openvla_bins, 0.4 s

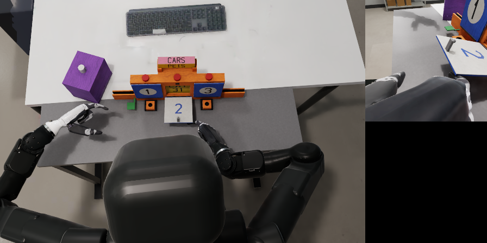R 17 44 1129, -89 -1 46, 17 -94 30, 68, tips -22 76 170, -24 156 176, -27 102 120, -46 104 116, -64 103 111. L -263 -2 1033, 92 26 29, 21 -96 18, 70, tips -7 76 167, -7 159 176, 7 100 122, 26 105 118, 44 108 116. Camera 1146, -2 -31 -95

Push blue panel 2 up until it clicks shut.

127 102 99 122 155 119 197 128 128 128 128 128 128 128 128 128 128 128 128 128 128 128 128 129 129 127 127 129 205 128 128 128 128 128 128 128 128 128 128 128 128 128 128 128
